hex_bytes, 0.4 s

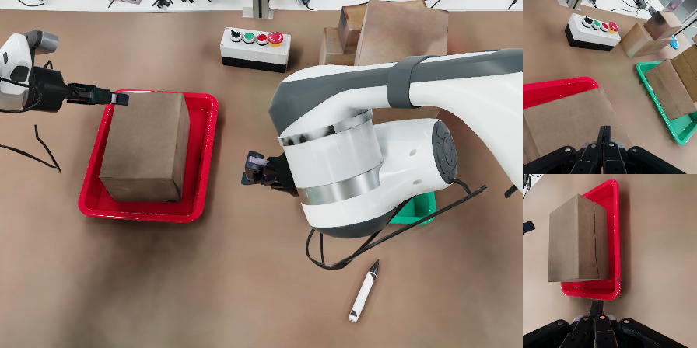R -21 654 359, -62 72 31, 75 66 -5, 0. L -274 675 545, 75 58 32, 65 -57 -50, 0. Camera 860, 0 87 49, 100 0 0

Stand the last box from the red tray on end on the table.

8527F1A3F828804778FFF74F6A071781382A7F4FE3
